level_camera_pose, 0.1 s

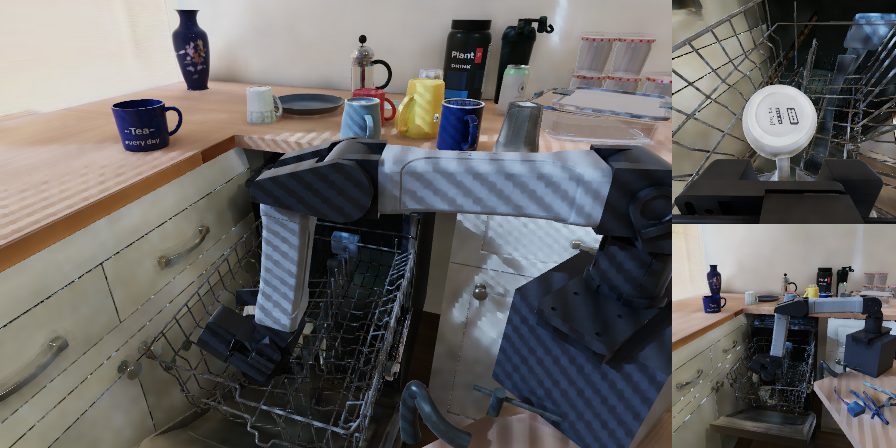R -120 584 545, -8 53 84, 100 3 8, 28. Camera 261, 0 47 88, 100 0 0
R470646386492553584600503508028

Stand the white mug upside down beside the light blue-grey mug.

R467645388491553585600505508028
